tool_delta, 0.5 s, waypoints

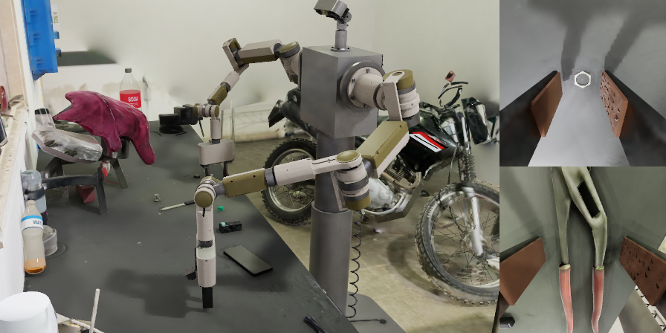R -141 851 2168, 0 100 0, 87 0 49, 73. L -115 848 1273, 0 100 1, -9 -1 100, 38. Camera 874, 0 34 94, 100 0 0

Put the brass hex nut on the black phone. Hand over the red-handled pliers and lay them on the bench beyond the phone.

R500501506500500499499 L500500503500500500498
